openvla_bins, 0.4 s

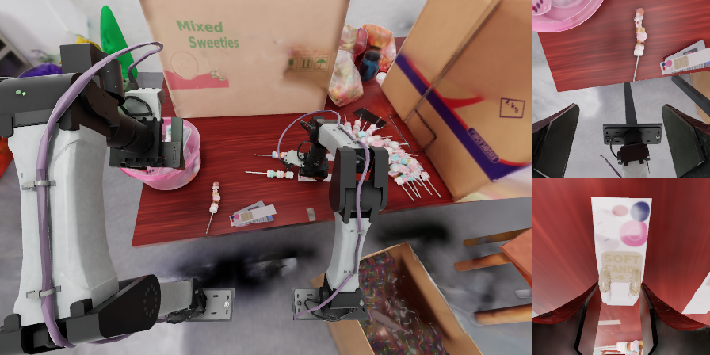R 205 -8 801, -1 52 85, 7 -85 52, 37. L -237 -31 469, -1 6 100, 100 1 0, 87. Camera 700, 1 -52 -85

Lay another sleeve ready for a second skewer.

128 128 128 128 128 128 100 128 128 128 128 128 128 255
